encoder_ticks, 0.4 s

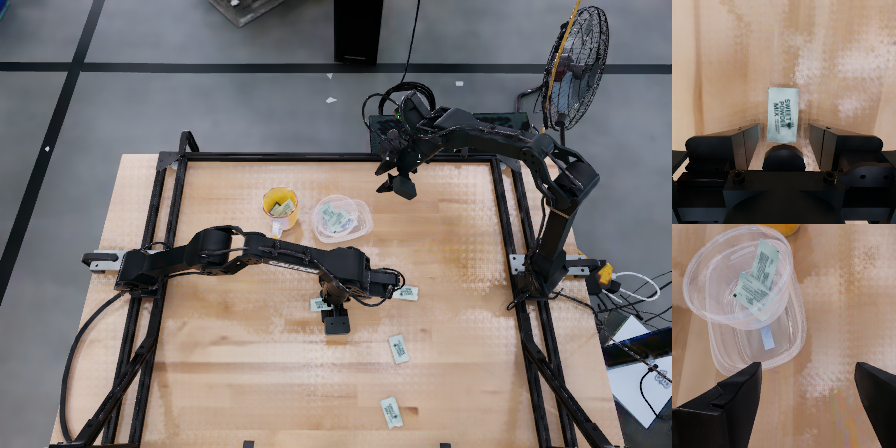R joints -44 107 77 -36 -32 -36, 231 -98 125, -14 61 -78, 99 2 -16, 49. L joints -3 144 120 -76 2 -8, -39 24 13, -2 17 -99, 100 8 0, 49. Camera -307 6 1039, 42 0 -91, 1 -100 0
1549,3263,2920,1633,1682,1640,49,2011,3688,3408,1186,2067,1953,49

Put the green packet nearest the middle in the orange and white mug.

1549,3263,2920,1633,1682,1640,50,2012,3688,3405,1191,2067,1953,27
